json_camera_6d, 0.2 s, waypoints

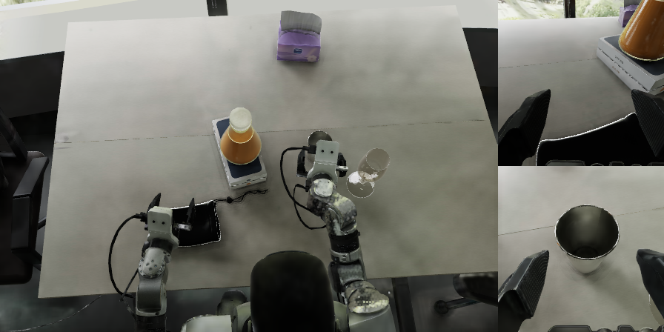R 173 -27 1077, 11 -59 80, 99 12 -6, 80. L -166 78 1017, 17 -80 57, 99 14 -9, 74. Camera 1077, -1 -36 -93
{"right": {"position": [0.173, -0.027, 1.077], "rotation": [0.061, -0.799, -0.599, 0.992, 0.117, -0.056], "gripper": 0.080}, "left": {"position": [-0.166, 0.078, 1.017], "rotation": [0.010, -0.580, -0.815, 0.986, 0.143, -0.090], "gripper": 0.074}}

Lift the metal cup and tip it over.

{"right": {"position": [0.166, -0.048, 1.093], "rotation": [0.044, -0.785, -0.618, 0.994, 0.099, -0.054], "gripper": 0.080}, "left": {"position": [-0.166, 0.078, 1.017], "rotation": [0.010, -0.580, -0.815, 0.985, 0.144, -0.090], "gripper": 0.075}}
